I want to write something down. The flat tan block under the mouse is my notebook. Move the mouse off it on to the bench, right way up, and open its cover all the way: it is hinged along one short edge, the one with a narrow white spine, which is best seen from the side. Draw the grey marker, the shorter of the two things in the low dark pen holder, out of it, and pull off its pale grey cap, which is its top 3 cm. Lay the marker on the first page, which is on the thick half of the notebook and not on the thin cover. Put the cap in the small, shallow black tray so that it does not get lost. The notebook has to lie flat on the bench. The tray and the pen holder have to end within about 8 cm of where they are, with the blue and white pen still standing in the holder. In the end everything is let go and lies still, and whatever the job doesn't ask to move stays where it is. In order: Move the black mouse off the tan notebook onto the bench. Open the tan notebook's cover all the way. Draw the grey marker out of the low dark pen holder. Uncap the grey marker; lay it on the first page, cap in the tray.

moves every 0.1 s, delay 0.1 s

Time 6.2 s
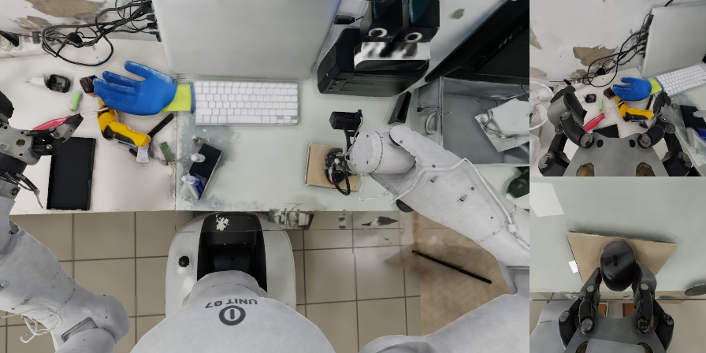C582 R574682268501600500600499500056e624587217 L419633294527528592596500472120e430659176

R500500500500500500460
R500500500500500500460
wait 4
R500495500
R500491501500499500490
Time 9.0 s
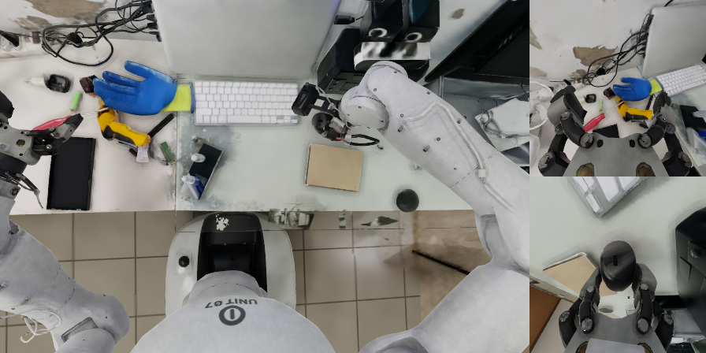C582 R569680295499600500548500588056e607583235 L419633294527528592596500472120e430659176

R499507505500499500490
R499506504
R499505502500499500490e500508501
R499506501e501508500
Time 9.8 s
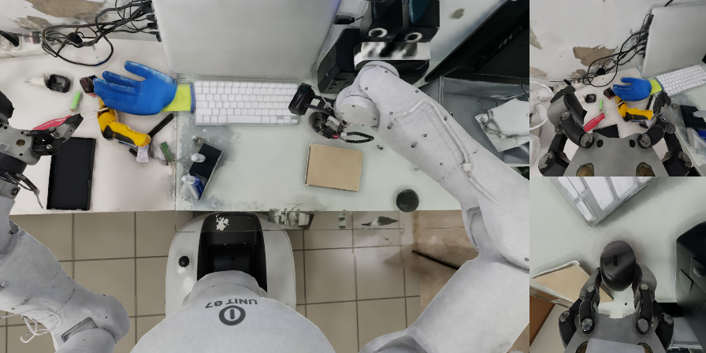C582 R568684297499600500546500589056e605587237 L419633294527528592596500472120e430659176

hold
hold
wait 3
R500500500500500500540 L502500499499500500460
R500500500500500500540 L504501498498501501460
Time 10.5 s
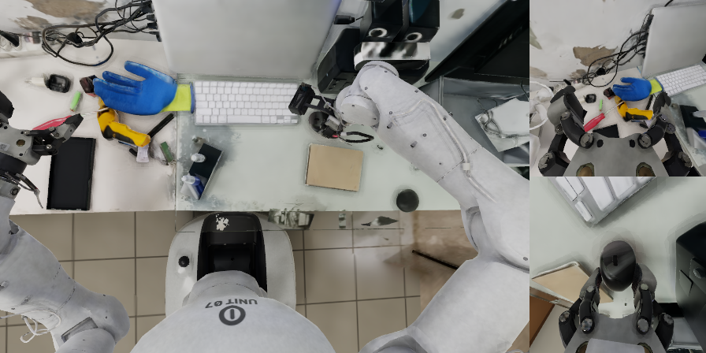C582 R568684297499600500546500589059e605587237 L419634294527529592596500472114e430659176

R500494499500500500540 L510500497497503502460
R500488498500500500534 L514500496495503503470
R500476493500502501520 L519500494494504504482
R501469489500503503510 L522500493493505505493
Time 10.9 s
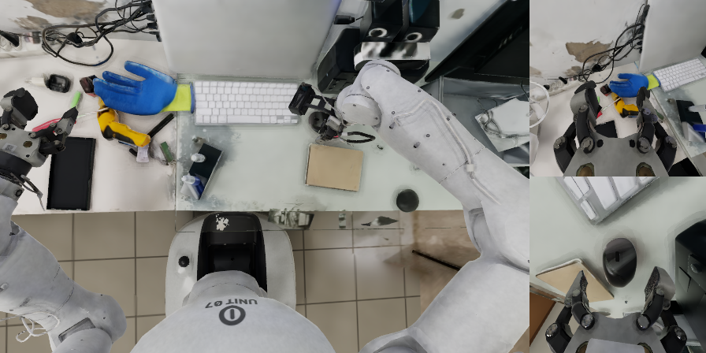C582 R568681296499600500547501588110e606586236 L424635292529535589595501469063e427659177

R502469483499506505500 L523500492492505505500e473493501
R503473478498509507500 L524499492492505505500e466490500
R504479478498511508500 L523503491491506506500
R506482480497512509500 L524503492492506506500
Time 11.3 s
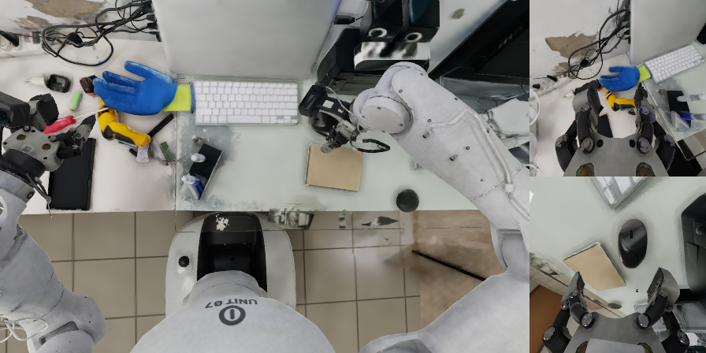C582 R568671288491600498555507583116e614582228 L433636289532548582593503462059e418656178

R508488484496513510500 L523500493493505506500e470486511
R510492489496514511500 L524500492492505505500e464482512
R512495491496515511500 L523502491491506506500
R512496492496516511500 L523501492492506506500
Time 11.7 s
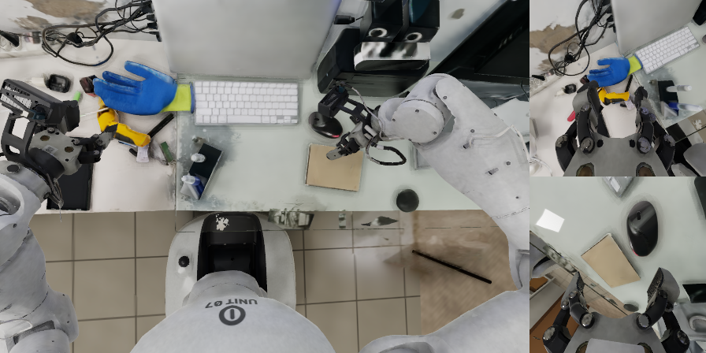C582 R571667282476597495568521571116e622583219 L442637285533561572589504455059e407650183

R512496492496516511500 L523500493493505505500e467474521
R512496492496515511500 L523501492492505505500e459464521
R512496492496515511500 L521502492492506507500
R512497492496516511500 L521502493492506507500
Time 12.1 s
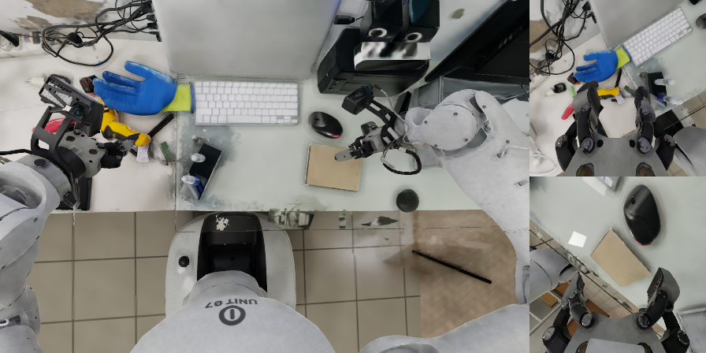C582 R576665278459591496576537553116e628587211 L452638282534571562586504449059e395640192

R512498492496516511500 L522501493492505506500e475458530
R512498492496515511500 L520501493492505506500e479457530
R512498491495515511500 L518502492493504506500
R512498491495516511500 L519503492493504505500
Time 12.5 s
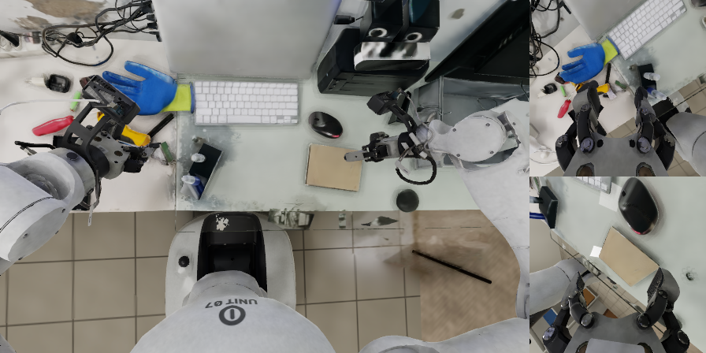C582 R580663275445583501579552533116e632590202 L461639278532581550581503442059e387625203

R512500492495516511500 L520504490494504504500e497473523
R512502492495515511500 L517505490495503504500e499475520
R512505492495515511500 L517506488495503504500
R512507493495515511500 L517507488496503503500
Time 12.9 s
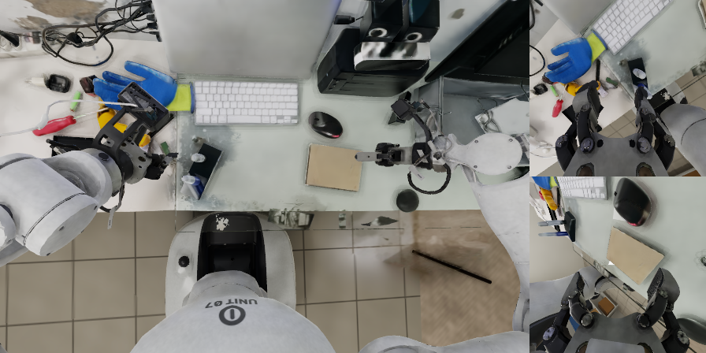C582 R584663273433573510574566513116e634594193 L469641273530586540578502438059e386616212

R508506494497509506500 L511504492498502501500
R507505495497508505500 L509504493498502501500e500487508
R506503495497509507500 L510504492497502502500e501484511
R508506494496509507500 L508504493498501503500
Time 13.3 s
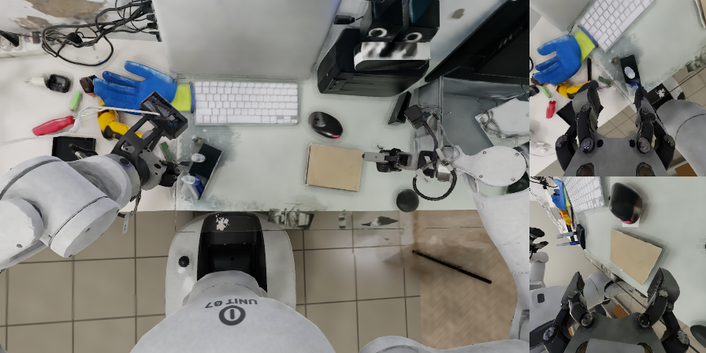C582 R587664271427565518566575498116e635596187 L474644269529589535576501435059e388613217

R505505496497506504500 L506502496
R504504497498506504500 L506502496499501501500
R504502497498506505500 L506502496498501501500e499484506
R505504495497506504500 L506502496e497480506
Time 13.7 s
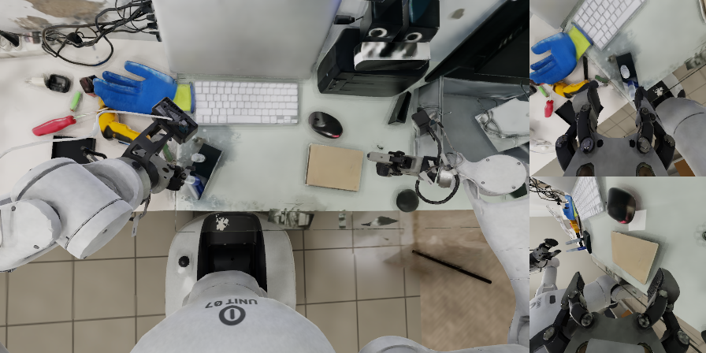C582 R589665270424562522561579491116e636597184 L477645267528590533575500434059e389610219

R505503496498506504500 L502501499500500501500
R503503496498504504500 L502502498
R502503496498504504500 L504502497499501501500
R504503497498505503500 L505502496e500484506
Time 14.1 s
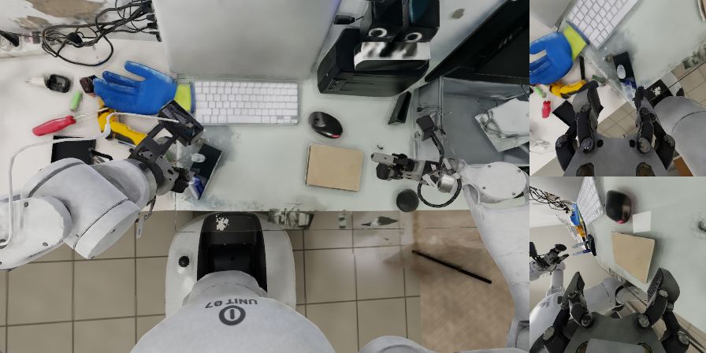C582 R591666269423558526556582485116e636598182 L478645266527591531575500434059e388606221

R503503497499503502500 L503501498e498484504
R500502498 L498499502
R500501498
R500501499
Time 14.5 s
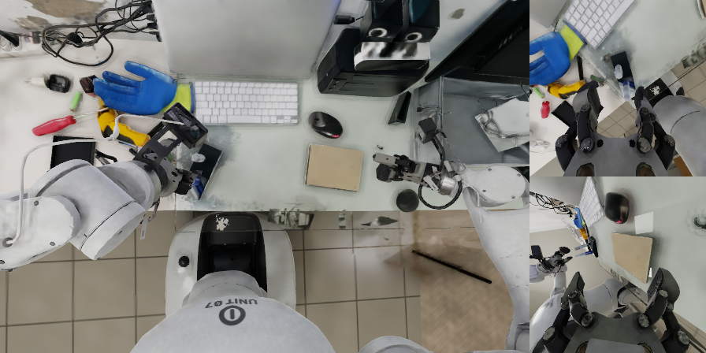C582 R591666269422556528554583482116e636598181 L479646266527591531575500433059e388602222

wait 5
R498507499499500500500
R496513499499501501500
R493517499
R492517499
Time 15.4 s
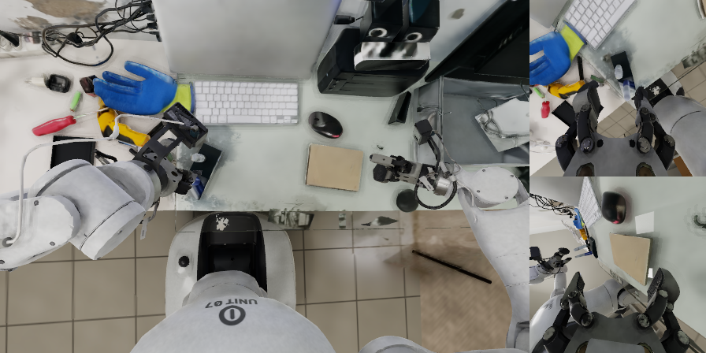C582 R590669269422556529552583481116e636598182 L479646266527591531575500434059e388602222

R491512500
R490508501
R489504501
R489502500
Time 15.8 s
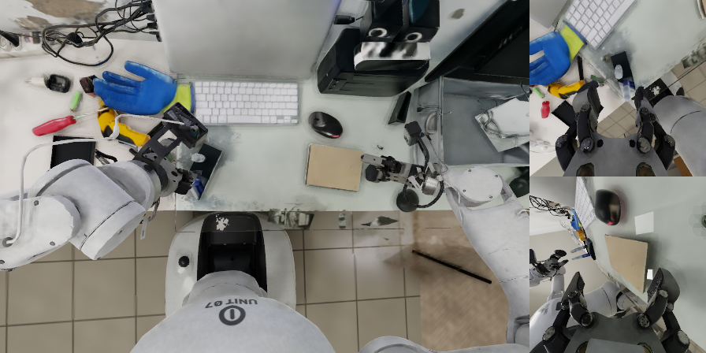C582 R587674269422556529552583481116e636598184 L479646266527591531575500434059e388602222

R491500501
R491499501
R493498500
R495496500
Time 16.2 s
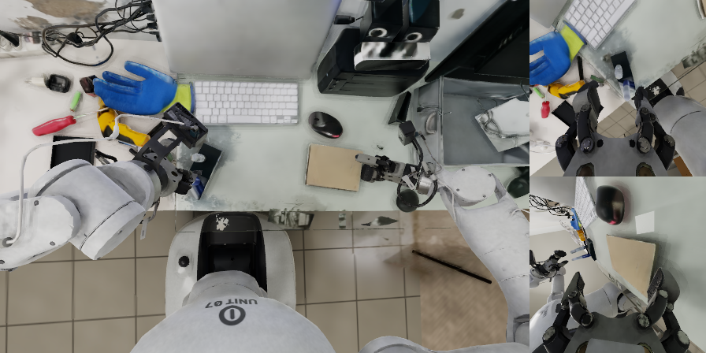C582 R584674269422556528552583480116e636598185 L479646266527591531575500434059e388602222

R496493501
R497491503
R497490502
R497489502
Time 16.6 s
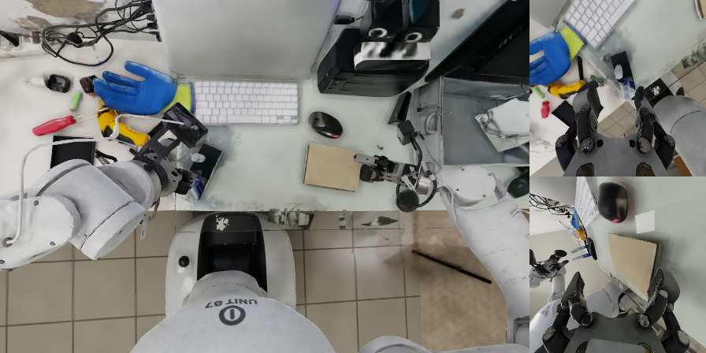C582 R583673269422556528553583480116e636598184 L479646266527591531575500434059e388602222

R496486502
R495483502
R492479503
R489476504
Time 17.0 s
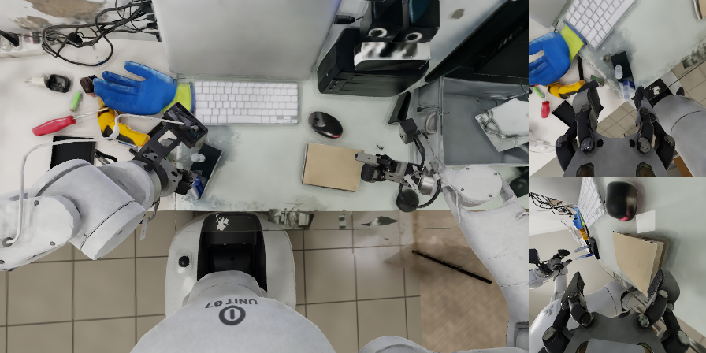C582 R581668269422556528553583480116e636598182 L479646266527591531575500434059e388602222

R492483503
R496492502
R499497501
R500497501
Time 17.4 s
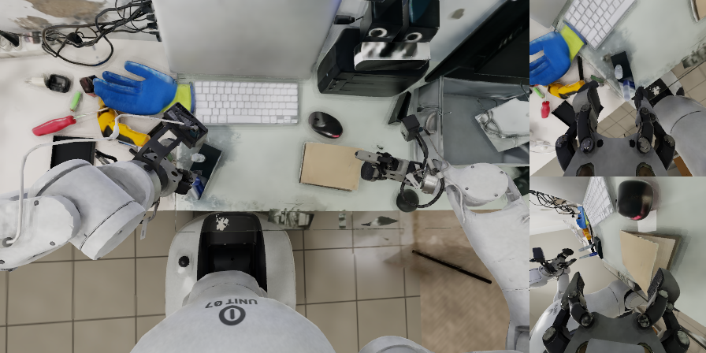C582 R579663270422556528552583480116e636598180 L479646266527591531575500434059e388602222

R500498501
R500498501
hold
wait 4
R498493499501498503500
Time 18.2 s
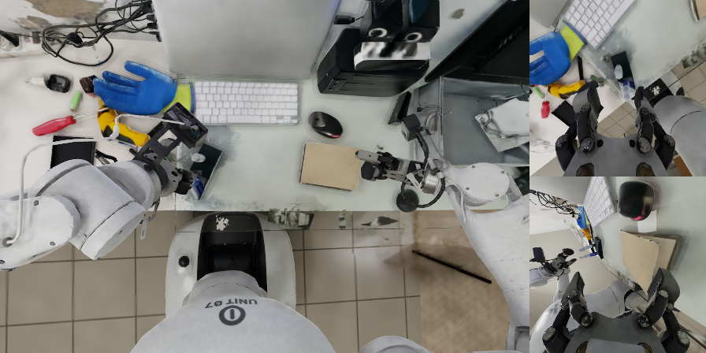C582 R579663270422556528553583481116e636598180 L479646266527591531575500434059e388602222

R496486499502496506500
R496483500503496507500
R495483500503497507500
R493483500502497507500
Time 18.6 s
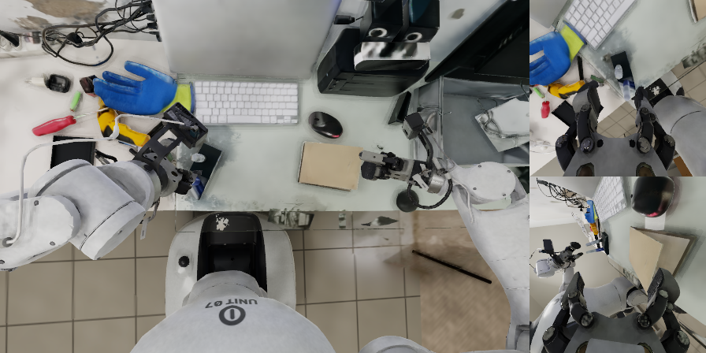C582 R577657269416548526546588486116e636598181 L479646266527591531575500434059e388602222

R492483501502497507500
R490485502501497506500
R489486502501497504500
R486488502501497502500
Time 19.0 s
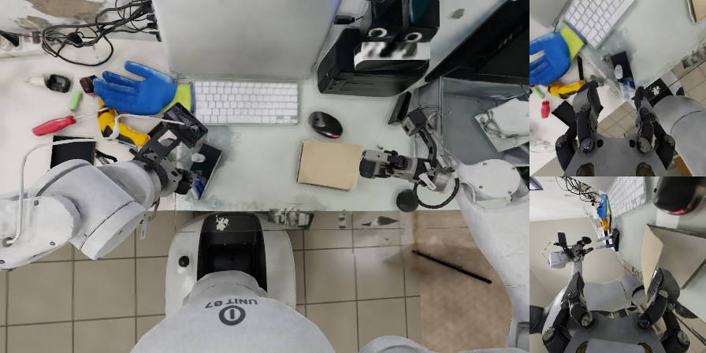C582 R573650269411539523538592490116e636598182 L479646266527591531575500434059e388602222

R484489502
R490494501
R496498500
hold
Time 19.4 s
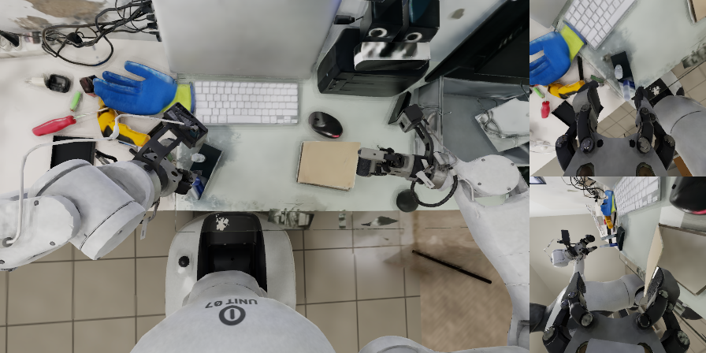C582 R569647270410538522537593492116e636597184 L479646266527591531575500434059e388602222

hold
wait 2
R493502502497499492460 L500500500499500500494
R485503502495498485460 L500500500499500500494
R481499503497497483460
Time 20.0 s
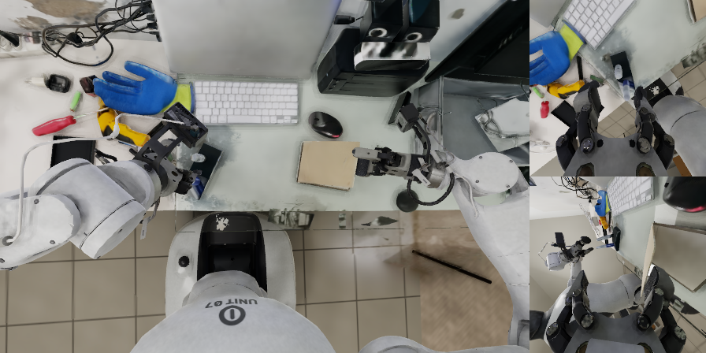C582 R568648270414546520545589488094e636597185 L479646266527591530575500434055e388602222

R484501502498498483461 Le496484500
R485502502498498482473 Le496480500
R485502501497498482487 L496499502
R483500502497498482500
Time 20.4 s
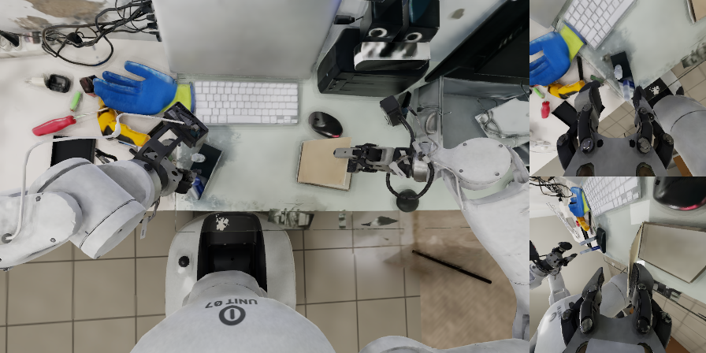C582 R562650271429568515567573484047e635594190 L479646266527591530575500433053e388598223

R482500503497498482500
R479499503497498482500 Le497484499
R477499503497498482500 Le497483500
R477500503497497482500 L498500501
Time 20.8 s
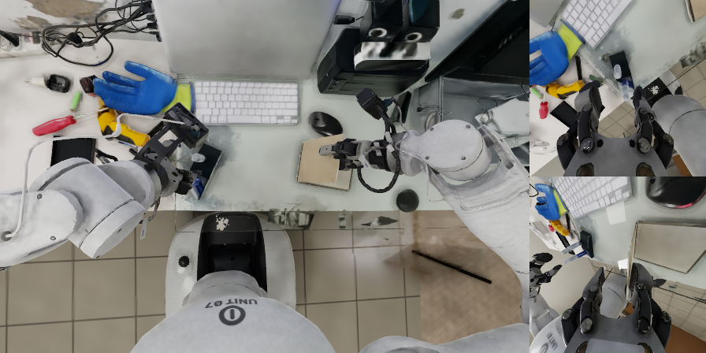C582 R555651272450586510584551481045e631587202 L479646266527591530575499433053e387596223

R478502503497497482500
R479505503497498482500e472481543
R479506504497498482500 Le499488500
R479509503496498482500 Le499487500
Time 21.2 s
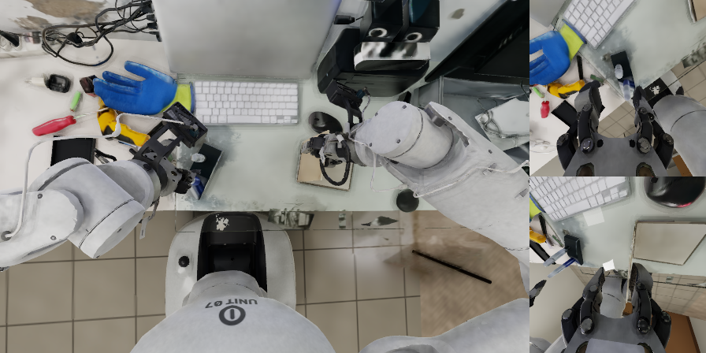C582 R547652273474597505595526481045e620578219 L479646266527591530575499434053e387594222

R481510503496498482500
R482511506499499487500
R477513508501500495500e465488520
R474518506
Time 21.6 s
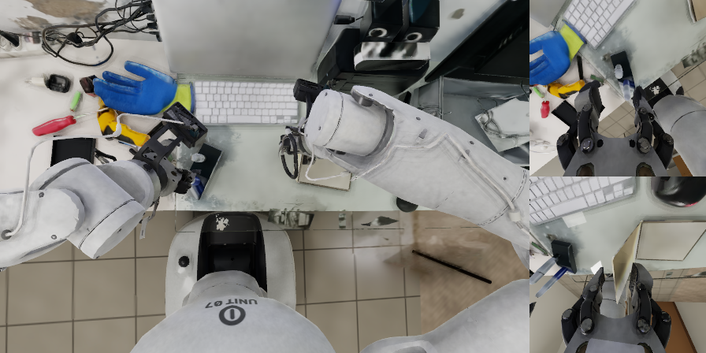C582 R537656274493600502598508482045e602566232 L479646266527591530575500434053e387592222

R473521505 Le499490500
R473524503 Le499490500
R475526503e472506516
R480528502e472504514 L502503501500498500500
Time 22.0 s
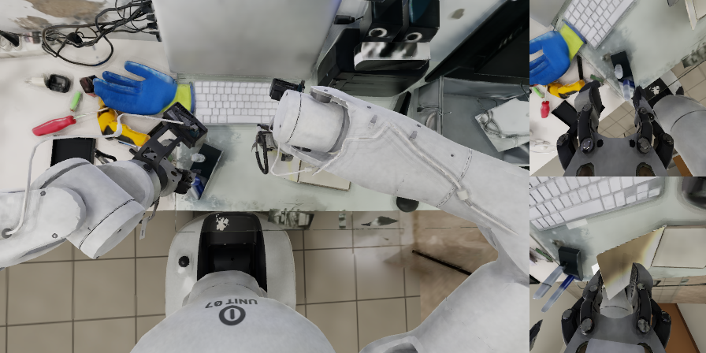C582 R526664276493600502598507482045e592568239 L479646266527591530575500434053e387590223

R486528503 L503506501499496501500
R486518502 L506513502498495501500
R484509501 L506518505498494502500
R491495501504493501500e488483497 L506521505498495501500
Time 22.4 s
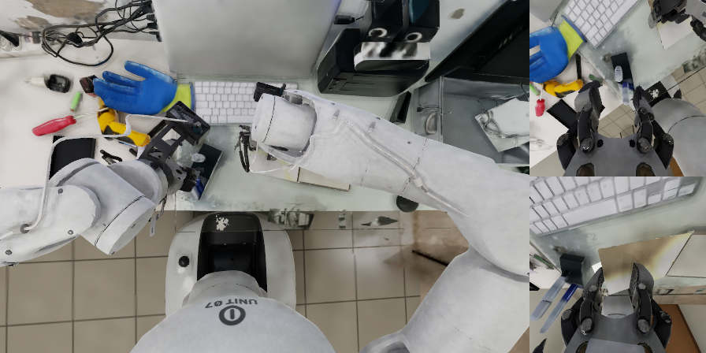C582 R519672278494600502598507482047e584570243 L480649267524592531579500439053e389591225

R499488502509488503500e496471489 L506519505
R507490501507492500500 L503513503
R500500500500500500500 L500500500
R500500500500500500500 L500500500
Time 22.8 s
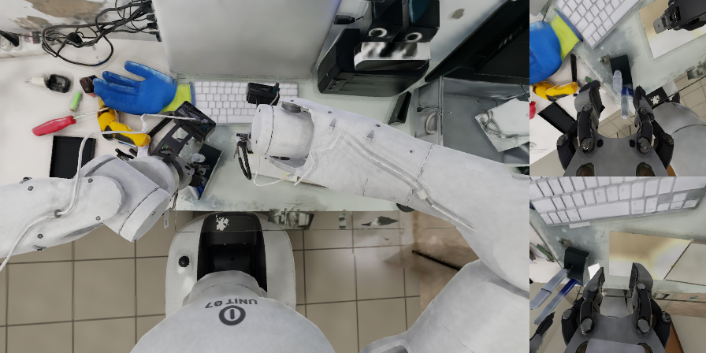C582 R517669278490599508599510492045e582564241 L482655268523593530581499441053e392593228

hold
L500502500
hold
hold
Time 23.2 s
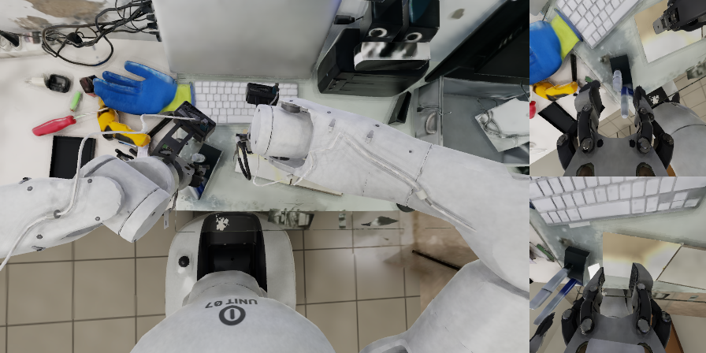C582 R517669278490599508599510494045e582564241 L482655268523593530581499441053e392593228

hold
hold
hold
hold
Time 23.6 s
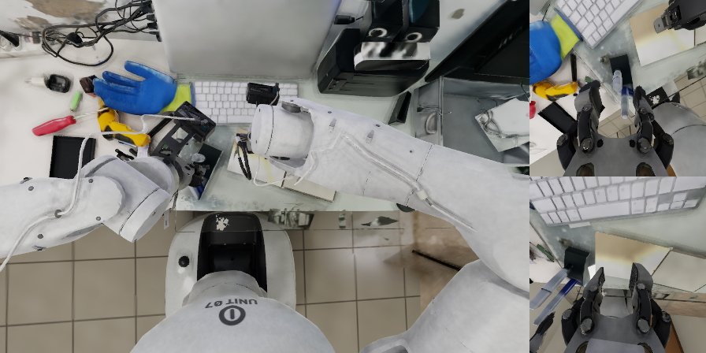C582 R518669278490599509599510494045e582564241 L482655268523593530581499441053e392593228

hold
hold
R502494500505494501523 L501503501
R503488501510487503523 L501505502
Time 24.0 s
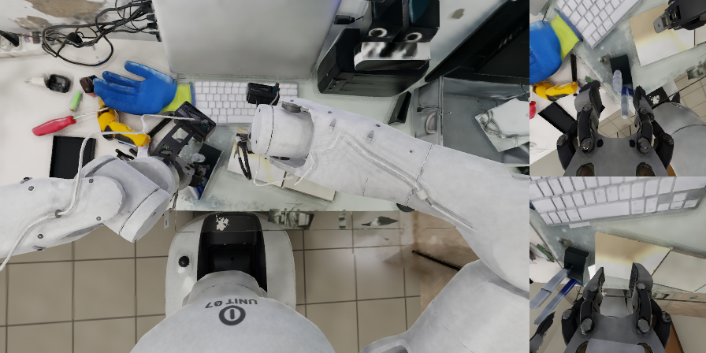C582 R518669278490599510599511496049e582563241 L482655268523593530581499441053e392593228

R504486500510486503514 L501508503
R504488499508489502500e508484488 L501509503
R503491499507491501500e506487490 L501509502
R503494500505495500500 L501506501
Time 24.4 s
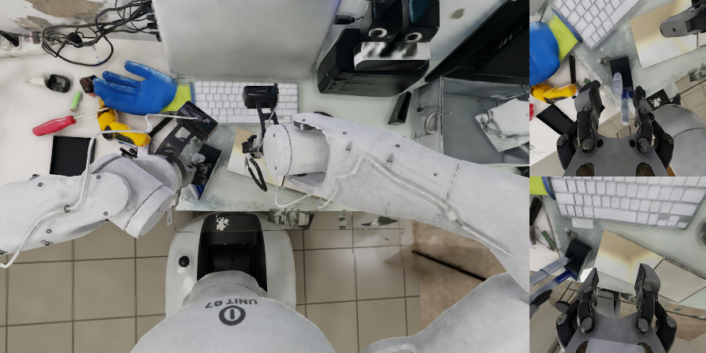C582 R519664278483596521598514515068e587558236 L483658269523593530581499441053e392594228

R502495499503496501500 L500504501
R501495500504495501500 L500503501
R502494500505494501500 L500504501
R502494499505493501500 L501504501
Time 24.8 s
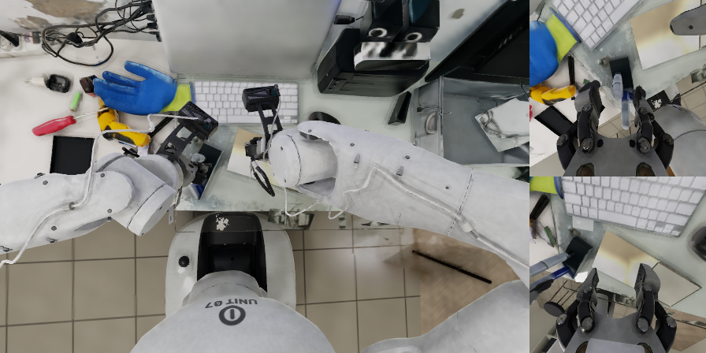C582 R519662279480595526596514524068e589556234 L483659270523593530581499441053e393595229

R502494500504495501500 L500503501
R501497500502498501500 L500502501
hold
hold
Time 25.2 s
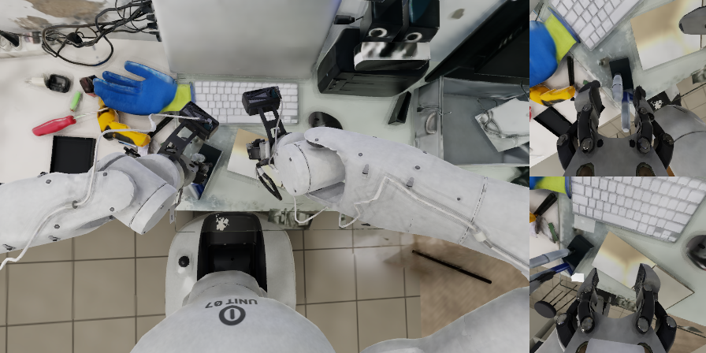C582 R520660279477593529594514530068e591555232 L483660270523593530581499441053e393595229

hold
hold
R500500500501498500500 L500500500500500501460
R501499500503496501500 L500500500500500501460
R502498500507492502500 L500500500500499500460
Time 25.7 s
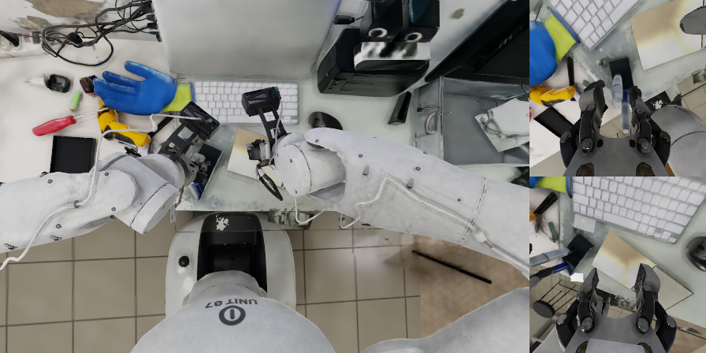C582 R520660279476592530594514532068e592555232 L483660270522593530581500441031e393595229

R502498500510488502500 L499500501500499500479
R503498499510486502500 L500500500500500500481
R503498499511486503500 L500500500500500500481
R504498499512487503500 L499497500500500500481
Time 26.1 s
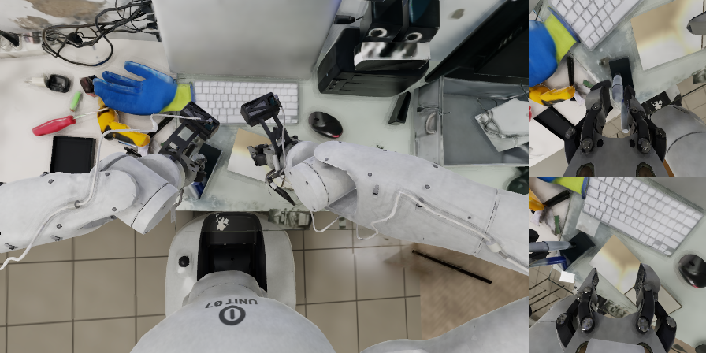C582 R520659279467586538586511550068e596554229 L483660270522593530581500441020e393595229

R504498498511486503500 L499494500
R503498498511486503500e518507491 L500484499
R504498499511487503500e519509492 L500477499
R502499498510486504500 L500474502503502497490
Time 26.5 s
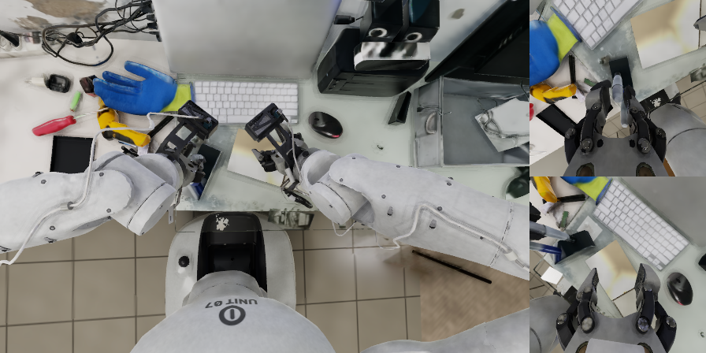C582 R521657280454577544573504568068e602555225 L483656269522593530581500441020e393594229

R503499499511486503500 L500475503505504495490
R498497500512487503500 L500482504507506493490
R491496500511486503500 L501488506508507491490
R483494500511486503500 L499494505508508490490
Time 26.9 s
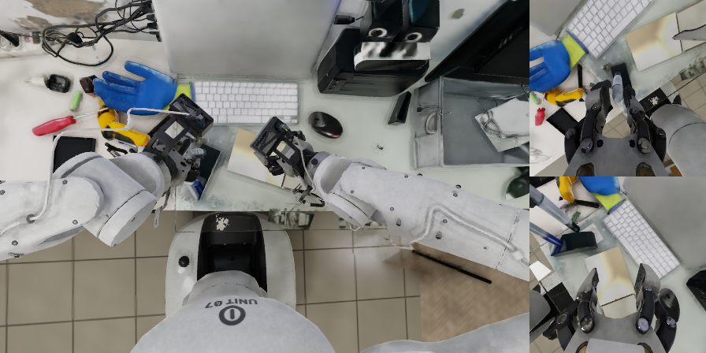C582 R520655280440566546557494582068e607558224 L483648271532588535577498436020e388592224

R479494502511486502500 L499495506508509490490
R475494501511485502500e496509510 L499496506508508490490
R474492502511486503500e496511511 L500496507509508490490
R474491502511486504500 L499497506509508490490
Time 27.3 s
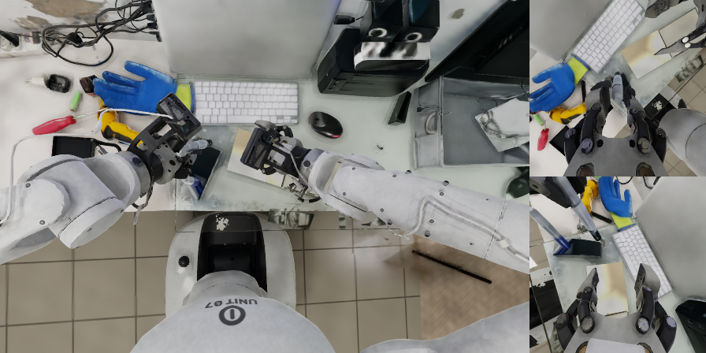C582 R511652280429556542539481590068e605560227 L484645274549577541567497426020e381594214

R474492501512485503500 L499497506508508490490
R474494502511486503500 L499497506508508490490
R474496502510487502500 L498497507508508490490
R475501503509489502500 L497499506507507492490
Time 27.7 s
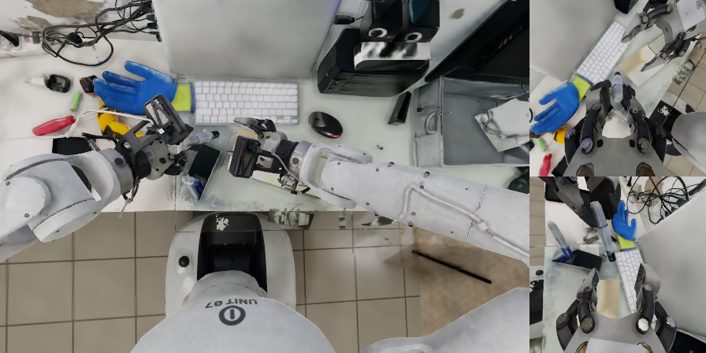C582 R499648282417544534520466592068e600563232 L484642277568560543554498416020e377595206

R477505504507491502500e489516515 L497500506505505493490
R484506503504494501500e493514511 L499500504503503495490
R487505502502496501500 L499501502502502498490
R487505501502496500500 L500501500
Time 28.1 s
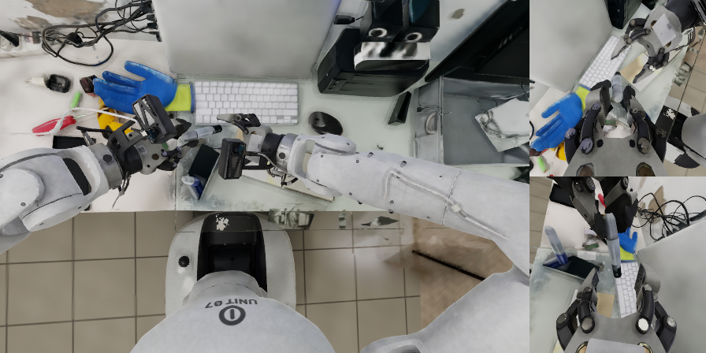C582 R493649283414540530513459591068e596566236 L484641279574552542550500413020e376595203

R489505501502496500500 L499501501501501499490
R491504501502497501500
R492504501502498501500 L499501501501500499490
R494503500
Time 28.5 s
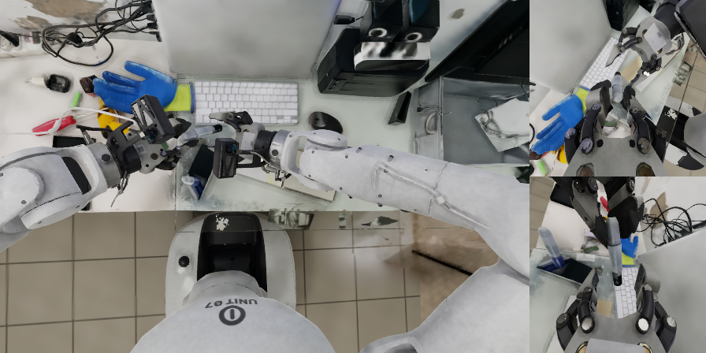C582 R489650284412539528510457590068e593568239 L484641279575551542548501412020e376595203

R494503500501498500500
R493503500501497500500
R492503500501497500500
R495502500
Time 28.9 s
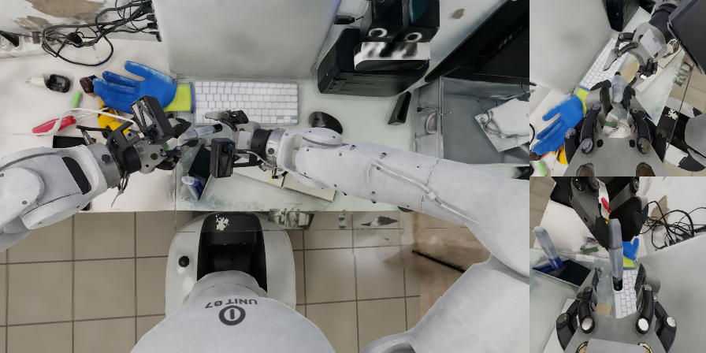C582 R487651285411538526507455589068e592570240 L484641279575550542548501413020e376595202

R497501499
R498501498
R498501498
hold
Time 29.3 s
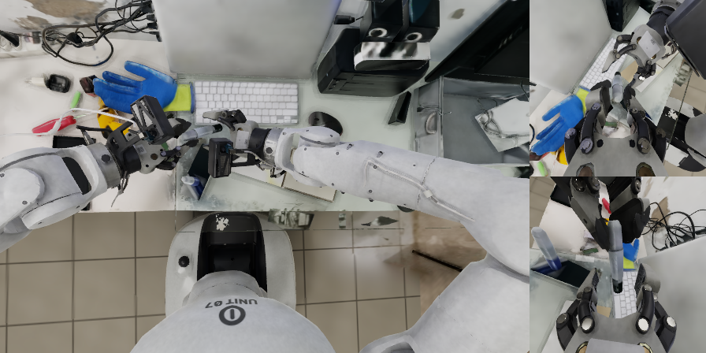C582 R487651285411538526507455589068e591570241 L484641279575550542548501412020e376595202

hold
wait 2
R500499502502499499460
R500498504504498499460
R500498503503499499460
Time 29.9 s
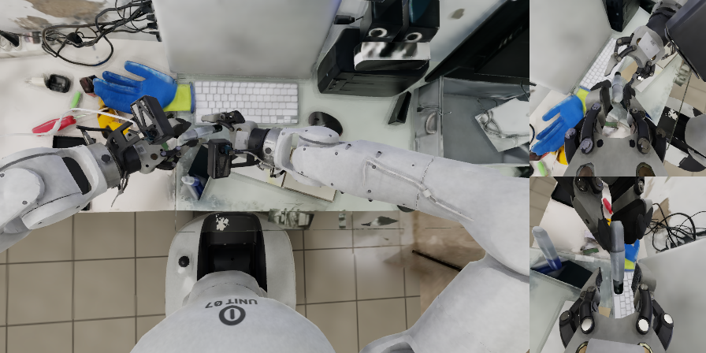C582 R486651285411538525505454588045e590570241 L484641279576550542548501412020e376595202

R501499502501500500464
R502500501501501500476
R502500502501501500481
R504502503500500500481 L498498498
